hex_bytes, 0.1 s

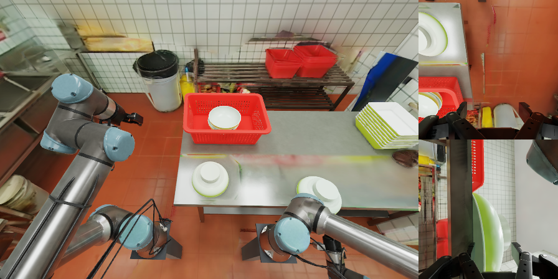R 615 909 233, 1 -43 90, 0 -90 -43, 65. L -344 501 494, 0 88 47, -100 -1 2, 88. Camera 932, 0 78 63, 100 1 0

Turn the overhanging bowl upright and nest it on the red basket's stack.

8008008008008008004DB800800800800800800000
